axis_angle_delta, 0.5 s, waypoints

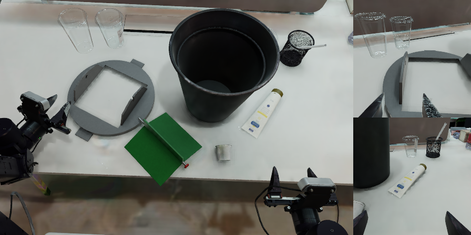R 240 -294 126, 98 4 -18, 3 -100 -6, 87. L 433 352 95, 91 -38 -16, -39 -92 -1, 46. Camera 56 10 793, 44 0 -90, 4 -100 2

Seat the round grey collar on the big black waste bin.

left position: 1.6 0.3 -0.2; rotation: -0.16 -0.35 -0.92 3.4; gripper: 4.5
